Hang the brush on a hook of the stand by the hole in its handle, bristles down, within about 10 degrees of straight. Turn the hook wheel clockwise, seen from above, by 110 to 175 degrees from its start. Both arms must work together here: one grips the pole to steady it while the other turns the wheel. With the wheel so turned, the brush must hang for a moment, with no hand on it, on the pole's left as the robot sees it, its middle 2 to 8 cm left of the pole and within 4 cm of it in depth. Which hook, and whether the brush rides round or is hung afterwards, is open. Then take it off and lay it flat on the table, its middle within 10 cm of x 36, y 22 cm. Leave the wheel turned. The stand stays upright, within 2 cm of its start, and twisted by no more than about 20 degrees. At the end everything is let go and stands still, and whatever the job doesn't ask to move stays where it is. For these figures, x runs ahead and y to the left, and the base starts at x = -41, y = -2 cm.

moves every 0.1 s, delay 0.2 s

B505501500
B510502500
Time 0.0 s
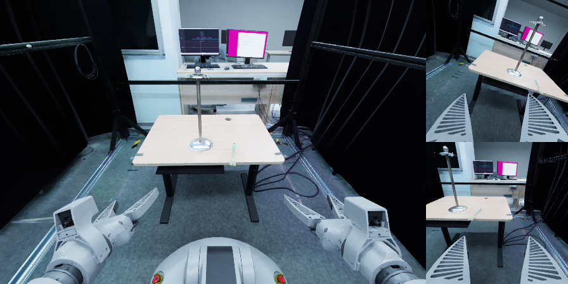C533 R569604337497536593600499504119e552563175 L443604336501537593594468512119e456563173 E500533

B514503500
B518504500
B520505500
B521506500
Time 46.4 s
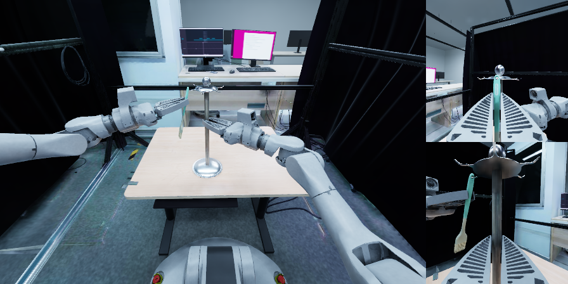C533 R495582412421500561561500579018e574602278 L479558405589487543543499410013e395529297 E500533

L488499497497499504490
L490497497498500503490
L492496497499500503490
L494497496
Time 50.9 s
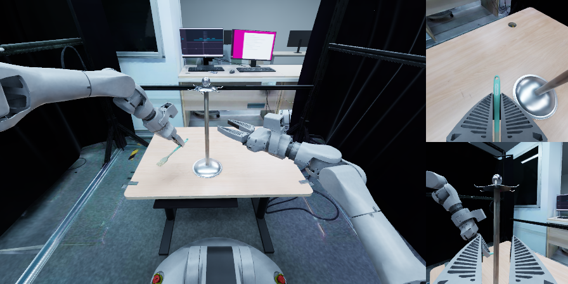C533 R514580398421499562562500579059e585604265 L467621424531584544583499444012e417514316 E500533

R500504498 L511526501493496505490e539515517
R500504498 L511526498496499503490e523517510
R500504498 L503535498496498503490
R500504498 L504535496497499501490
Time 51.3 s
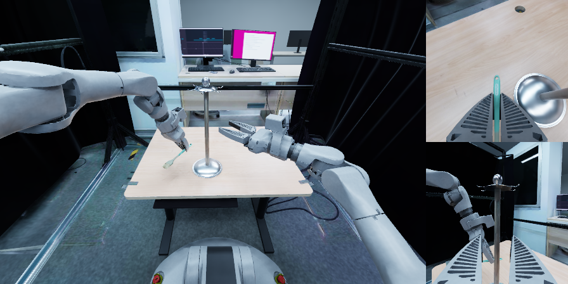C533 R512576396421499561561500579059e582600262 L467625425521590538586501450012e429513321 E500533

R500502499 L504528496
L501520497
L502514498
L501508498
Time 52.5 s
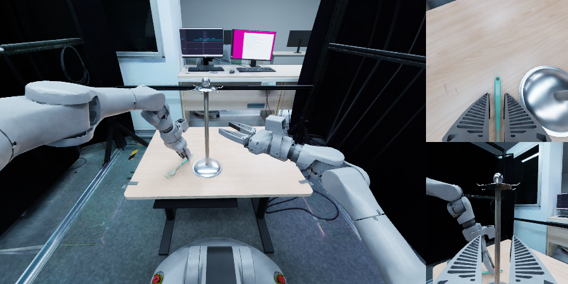C533 R512577395421500561561500579059e582600262 L467638425519591536587501451030e435521324 E500533

L500495499
L499488498
L497478498
L497473500
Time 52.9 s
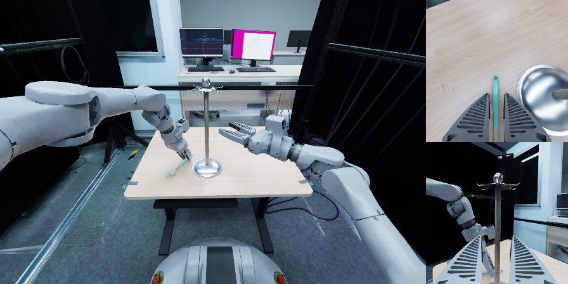C533 R512577395421500561561500579059e582600262 L468638424519591536587501451030e435520324 E500533

L497474501
L497483501
L498486501
L498486500
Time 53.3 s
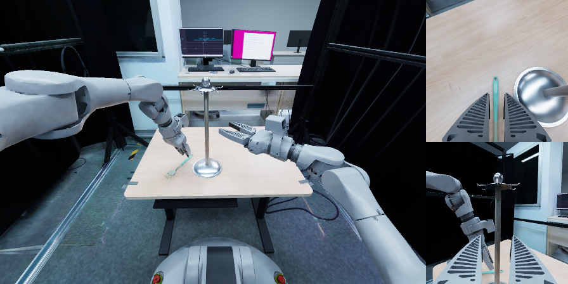C533 R512577395421500561561500579059e582600262 L467630423519592536587501451030e431516322 E500533

L498485501
L498487501
L499489501
L499491501
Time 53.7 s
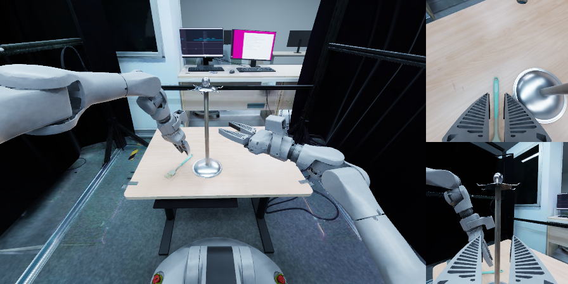C533 R512577395421500561561500579059e582600262 L467626422519592536587501451030e429514322 E500533

L499491501
L499491501
L499490502
L499492502
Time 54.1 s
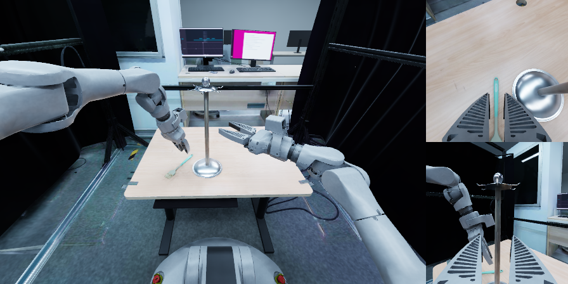C533 R512577395421500561561500579059e582600262 L466624422519592536587501451030e429512321 E500533

L500495502
L500496501
L500497501
L500497501
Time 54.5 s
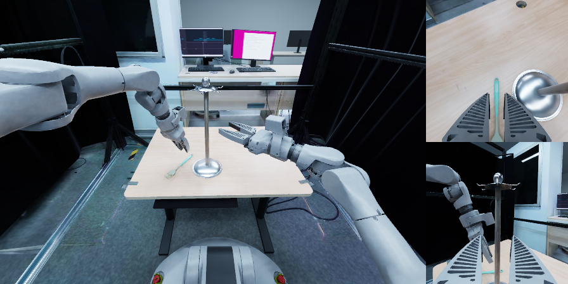C533 R512577395421500561561500579059e582600262 L466623422519591536587501451030e428511321 E500533

L500497501
L500497501
hold
hold
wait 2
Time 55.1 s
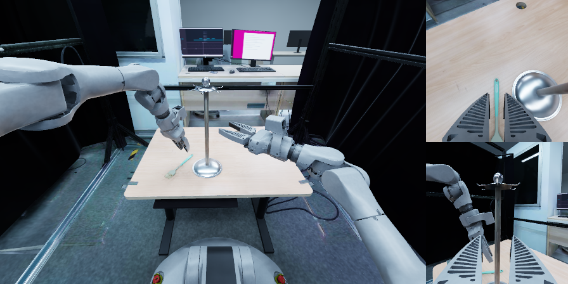C533 R512577395421500561561500579059e582600262 L466622422519591536587501451030e428511321 E500533

hold
hold
hold
hold
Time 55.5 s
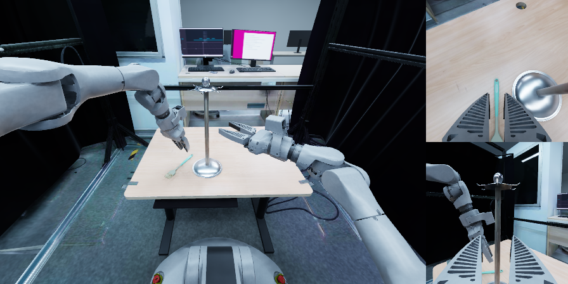C533 R512577395421500561561500579059e582600262 L466622422519591536587501451030e428511321 E500533

hold
hold
hold
hold
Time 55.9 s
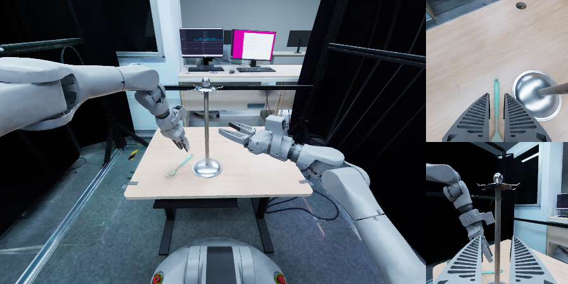C533 R512577395421500561561500579059e582600262 L466622422519591536587501451030e428511321 E500533

hold
hold
hold
hold
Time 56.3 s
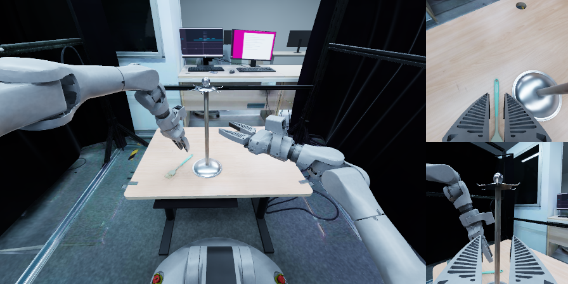C533 R512577395421500561561500579059e582600262 L466622422519591536587501451030e428511321 E500533

done
